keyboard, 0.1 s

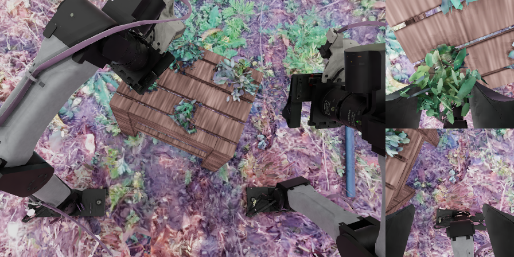R 272 547 199, -10 83 54, 99 5 11, 87. L -82 578 277, 25 93 27, 72 1 -70, 52. Camera 850, 6 96 27, 100 -6 0

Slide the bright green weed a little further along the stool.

L> x41
